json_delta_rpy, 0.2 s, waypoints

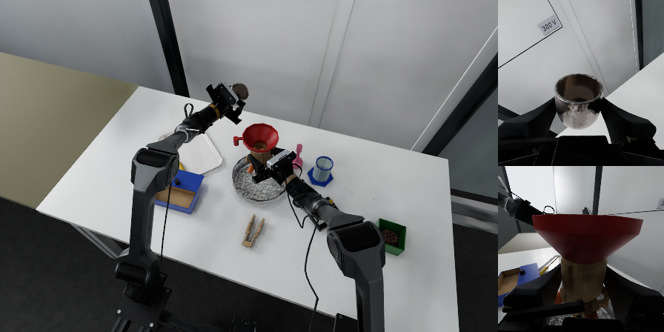R 451 107 183, 56 83 1, 83 -56 0, 64. L 656 271 196, 94 -23 -23, -32 -80 -51, 73. Camera -109 -50 928, 55 19 -82, 33 -95 -1

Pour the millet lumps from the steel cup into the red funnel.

{"right": {"position": {"x": -0.3, "y": 0.4, "z": 2.2}, "rotation": {"roll": 0.2, "pitch": 0.2, "yaw": -0.1}, "grip": 0.52}, "left": {"position": {"x": 0.7, "y": -7.9, "z": -13.8}, "rotation": {"roll": -8.0, "pitch": 0.1, "yaw": -4.7}, "grip": 0.63}}
